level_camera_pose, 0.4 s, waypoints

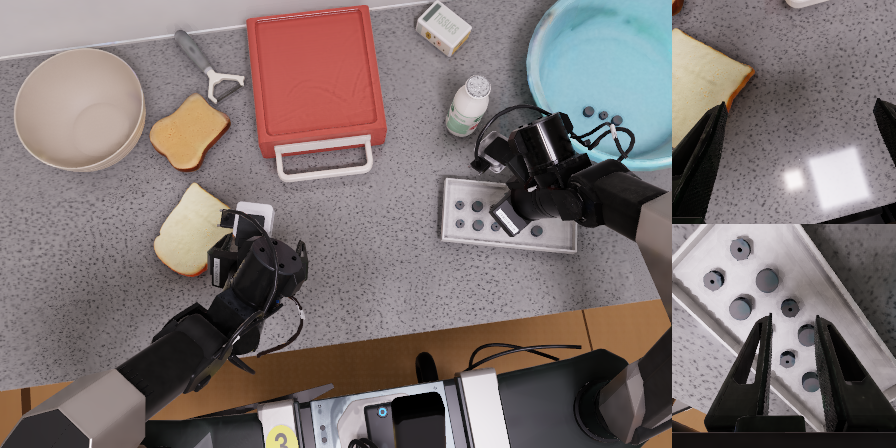R 248 910 237, -19 96 19, 72 0 69, 25. L -96 843 159, 7 77 64, 99 0 -11, 94. Camera 987, 0 98 22, 100 0 0
R562727309481596519572500569025 L476711290507577564599500489094

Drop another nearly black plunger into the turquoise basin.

R562730309482597519572500569024 L476711290507577564599500489095
